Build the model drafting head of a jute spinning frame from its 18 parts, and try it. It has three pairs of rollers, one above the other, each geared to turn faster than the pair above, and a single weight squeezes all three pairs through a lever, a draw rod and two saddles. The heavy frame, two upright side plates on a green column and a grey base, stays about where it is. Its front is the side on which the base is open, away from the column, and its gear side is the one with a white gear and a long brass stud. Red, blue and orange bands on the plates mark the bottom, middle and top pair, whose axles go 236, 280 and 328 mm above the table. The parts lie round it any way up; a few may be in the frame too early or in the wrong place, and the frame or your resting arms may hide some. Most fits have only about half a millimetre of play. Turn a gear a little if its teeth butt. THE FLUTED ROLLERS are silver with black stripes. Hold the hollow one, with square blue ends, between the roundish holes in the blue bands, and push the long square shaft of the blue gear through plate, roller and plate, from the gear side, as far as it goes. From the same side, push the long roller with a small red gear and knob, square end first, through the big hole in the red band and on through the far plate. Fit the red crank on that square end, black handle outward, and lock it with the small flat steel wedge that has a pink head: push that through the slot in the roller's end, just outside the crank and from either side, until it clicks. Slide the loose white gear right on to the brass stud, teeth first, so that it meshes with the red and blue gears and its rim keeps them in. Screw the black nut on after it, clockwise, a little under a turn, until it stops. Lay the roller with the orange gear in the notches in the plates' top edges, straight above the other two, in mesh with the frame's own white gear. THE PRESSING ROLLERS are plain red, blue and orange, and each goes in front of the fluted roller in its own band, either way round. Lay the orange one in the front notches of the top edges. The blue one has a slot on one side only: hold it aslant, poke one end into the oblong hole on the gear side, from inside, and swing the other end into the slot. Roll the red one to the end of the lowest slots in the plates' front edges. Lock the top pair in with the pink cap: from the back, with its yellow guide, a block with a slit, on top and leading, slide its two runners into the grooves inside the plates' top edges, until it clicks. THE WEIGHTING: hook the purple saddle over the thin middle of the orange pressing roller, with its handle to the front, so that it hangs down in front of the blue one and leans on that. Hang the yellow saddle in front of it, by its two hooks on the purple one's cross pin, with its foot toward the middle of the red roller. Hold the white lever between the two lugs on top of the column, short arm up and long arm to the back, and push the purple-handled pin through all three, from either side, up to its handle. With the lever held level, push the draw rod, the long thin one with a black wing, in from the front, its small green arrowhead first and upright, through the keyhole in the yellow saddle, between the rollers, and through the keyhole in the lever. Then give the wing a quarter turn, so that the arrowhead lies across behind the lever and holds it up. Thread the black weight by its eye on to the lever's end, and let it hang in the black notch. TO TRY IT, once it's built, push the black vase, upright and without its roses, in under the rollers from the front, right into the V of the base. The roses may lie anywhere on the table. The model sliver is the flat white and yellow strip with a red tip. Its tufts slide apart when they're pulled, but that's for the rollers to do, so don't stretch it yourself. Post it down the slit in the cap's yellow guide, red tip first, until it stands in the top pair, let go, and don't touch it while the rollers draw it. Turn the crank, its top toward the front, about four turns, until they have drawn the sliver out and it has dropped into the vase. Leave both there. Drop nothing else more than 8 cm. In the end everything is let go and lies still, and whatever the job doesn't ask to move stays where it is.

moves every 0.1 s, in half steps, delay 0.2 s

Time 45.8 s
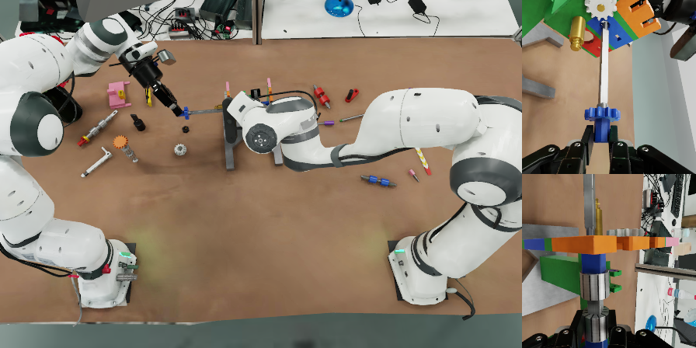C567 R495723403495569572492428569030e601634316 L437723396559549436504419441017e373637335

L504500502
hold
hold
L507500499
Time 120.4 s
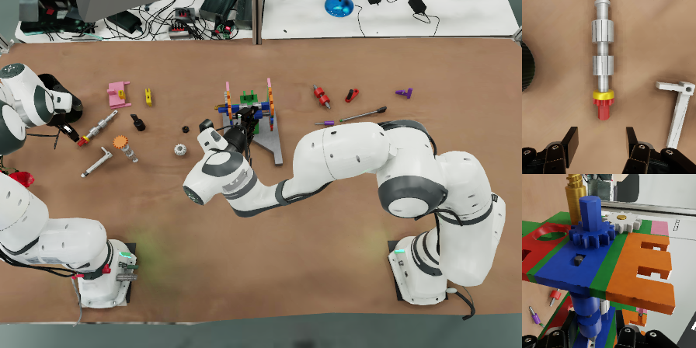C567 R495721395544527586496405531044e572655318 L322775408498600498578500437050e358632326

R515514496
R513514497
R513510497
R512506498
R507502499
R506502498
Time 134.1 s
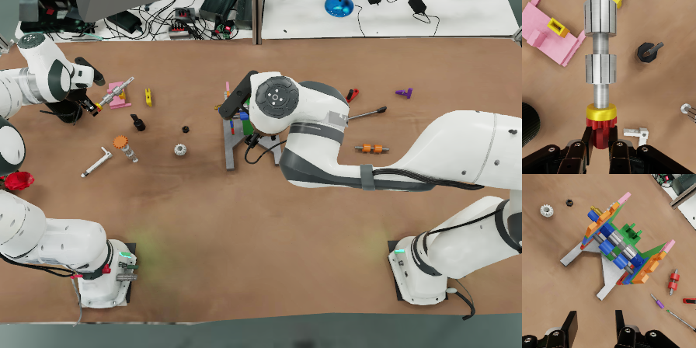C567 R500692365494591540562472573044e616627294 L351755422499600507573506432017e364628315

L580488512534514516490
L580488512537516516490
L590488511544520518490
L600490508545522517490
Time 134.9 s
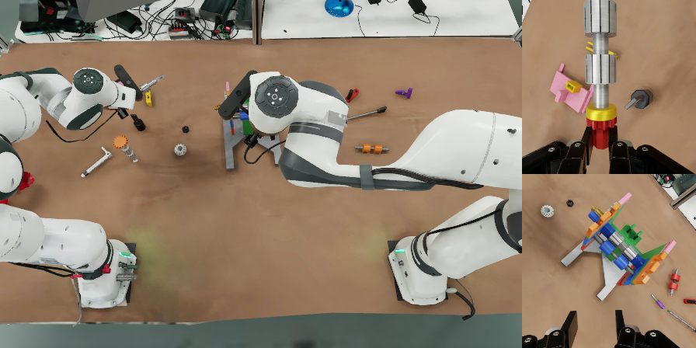C567 R500692365494591540562472574044e615627294 L375752425481587546554548431017e367627306

L573490497535520510490
L582488492539522512490
L586486491541522515490
L584484485541522518490
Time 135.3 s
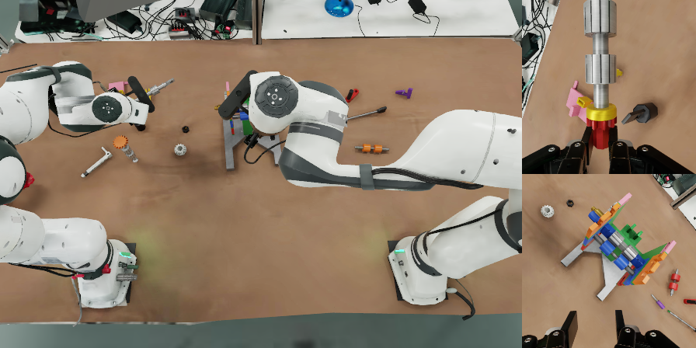C567 R500692365494591540562472574044e615627294 L382751424480576562543563436017e369627305

L584484479542522520490
L584482467542522520490
L585482458542524520490
L583480449541524518490
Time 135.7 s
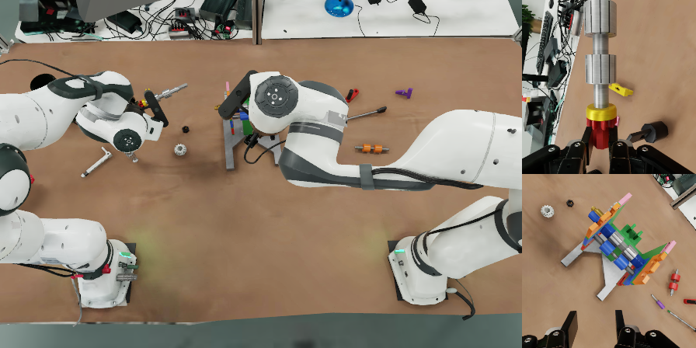C567 R500692365494591540562472574044e615627294 L392749423478558578529580448017e372627304

L579478445541524518490
L574474439541526518490
L573472434541526518490
L571468426533524514490
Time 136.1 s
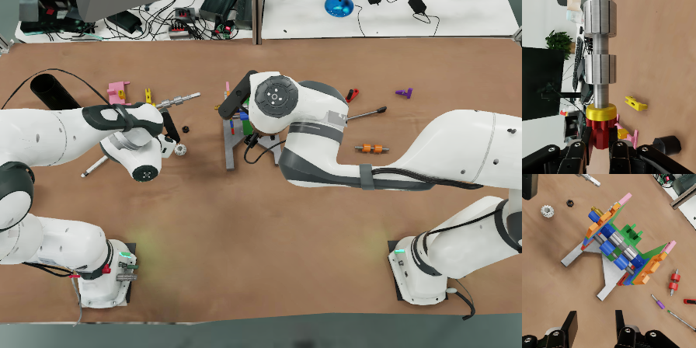C567 R500692365494591540562472574044e615627294 L403746417481534592512594468017e376627300

L570466421526520509490
L563464422519516507490
L542472441513510503490
L536474447506506501490
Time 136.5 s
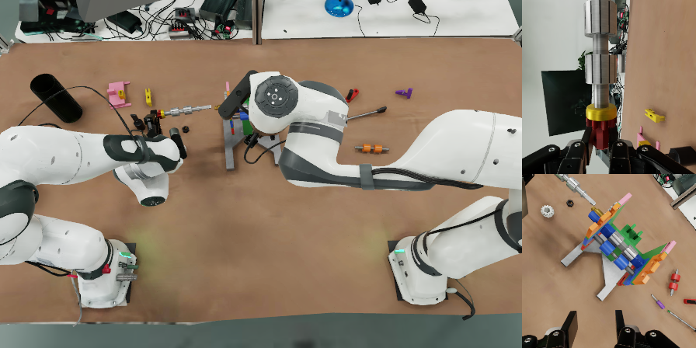C567 R500692365494591540562472574044e615627294 L411742409488520597503598480017e377627297

L530476452
L531478453
L534480456
L531488462
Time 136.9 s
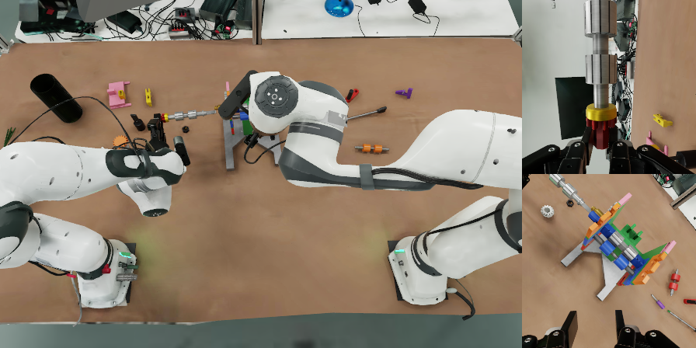C567 R500692365494591540562472574044e615627294 L414737404489516598502599484017e377627291

L528496469494502499490
L529504473493502498490
L532508476492502499490
L536508478492502499490
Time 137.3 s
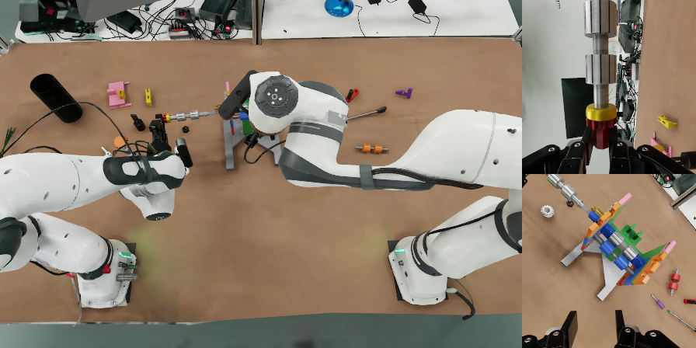C567 R500692365494591540562472574044e615627294 L416734401489514598502599486017e376627287

L539506481492502499490
L540504482493502498490
L536506483493502498490
L528508484493502498490
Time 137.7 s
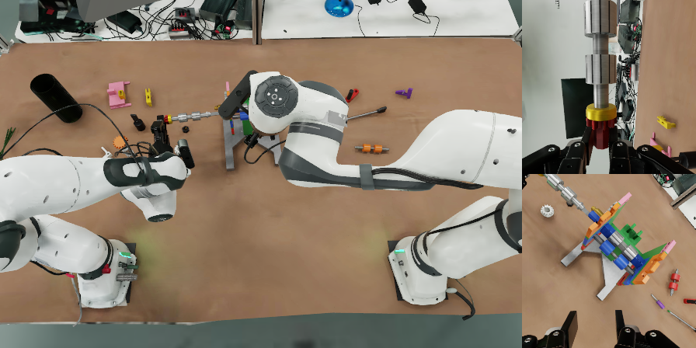C567 R500693365494591540562472574044e615627294 L418734400489515598502599486017e376627286

L526510484493502501490
L524510485493502501490
L524510485493502501490
L524510485493502498490
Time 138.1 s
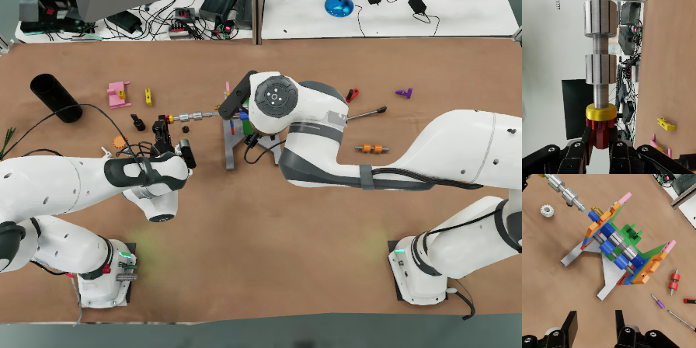C567 R500693365494591540562472574044e615627294 L419734400489515598502599486017e376627286

L524510485493502498490
L524510485493502498490
L524510485493502498490
L524510485493502498490
L524510485493502498490
L521510488494502499490
L515508493
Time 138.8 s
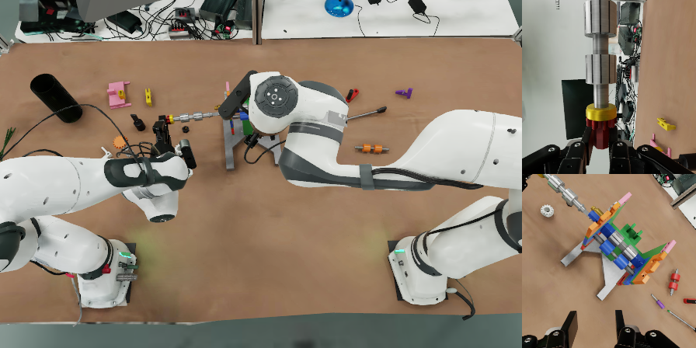C567 R500693365494591540562472574044e615627294 L420734399490515598502599485017e376627286

L506506498
L502508499
L500508500
L500508500
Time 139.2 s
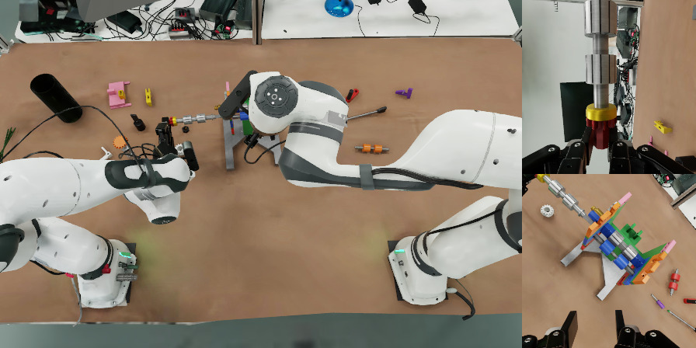C567 R500693365494591540562472574044e615627294 L422734398490516598502599484017e376627286

L500508500
L500508500
L500508500
L500506500
L501506502
L501504502
L501504502
L501504502
L501504502
L501504502
L501504502
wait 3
L510504502497500500490
L520504502496502501490
L528504503
L531504503496504501490
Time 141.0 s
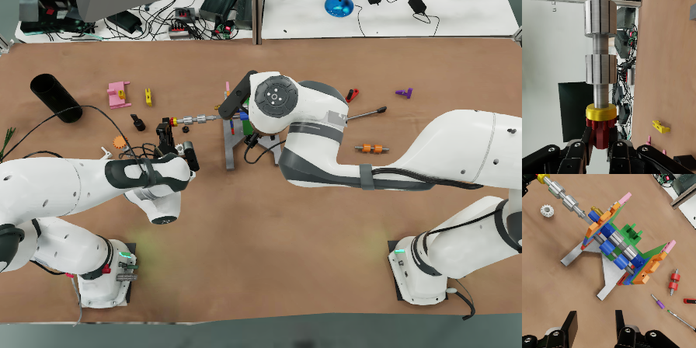C567 R500693365494591540562472574044e615627294 L423735398491518598502598482017e376627286

L534504503
L533504502
L533504502
L534504503
